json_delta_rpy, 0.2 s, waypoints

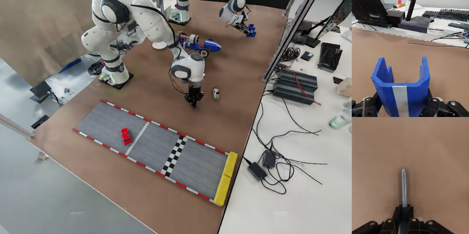R 611 -484 16, 6 -6 -100, 68 73 0, 18. L 715 523 58, 78 38 -49, 43 -90 -2, 65. Camera 846 -1128 869, -28 48 -83, 87 49 -2

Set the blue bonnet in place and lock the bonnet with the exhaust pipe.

{"right": {"position": {"x": 0.1, "y": 0.0, "z": 0.0}, "rotation": {"roll": 0.0, "pitch": -0.1, "yaw": 0.0}, "grip": 0.00}, "left": {"position": {"x": -32.3, "y": -35.7, "z": 43.9}, "rotation": {"roll": 7.8, "pitch": 6.0, "yaw": -5.1}, "grip": 0.29}}
